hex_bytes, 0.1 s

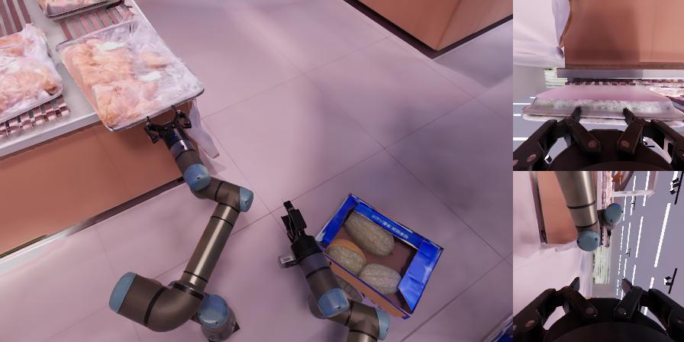R 79 935 521, -37 0 93, 0 -100 0, 87. L -340 853 856, -51 -8 86, -86 1 -51, 87. Camera 1600, -1 82 58, 100 1 0

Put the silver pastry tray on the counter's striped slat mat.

80080080080080080000A8037FD820800800800006
